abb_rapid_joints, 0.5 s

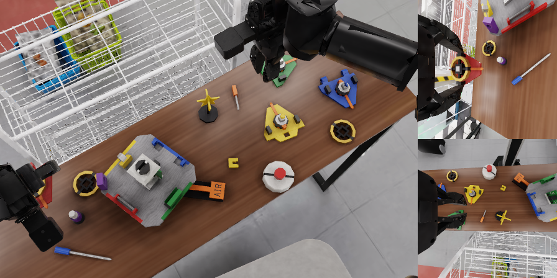R joints -73 -48 80 -78 4 29 87, 528 -324 178, -7 3 -100, 100 1 -7, 24. L joints -64 47 -68 -79 -57 -48 -59, 575 263 148, 38 3 -92, -10 100 0, 90. Camera 152 51 1089, 31 -18 -93, -51 -86 0
T_ROB_R: MoveAbsJ [-72.8,-47.6,80.4,-77.6,4.1,28.7,86.8], vmax, fine, tool0;
T_ROB_R: g_MoveTo 23.6;
T_ROB_L: MoveAbsJ [-63.8,46.7,-67.7,-79.5,-57.0,-48.1,-58.8], vmax, fine, tool0;
T_ROB_L: g_MoveTo 89.9;

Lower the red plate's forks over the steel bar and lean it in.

T_ROB_R: MoveAbsJ [-74.9,-49.0,86.7,-75.9,6.6,30.9,82.8], vmax, fine, tool0;
T_ROB_R: g_MoveTo 23.0;
T_ROB_L: MoveAbsJ [-63.9,46.8,-67.6,-79.5,-57.0,-48.1,-58.8], vmax, fine, tool0;
T_ROB_L: g_MoveTo 73.9;
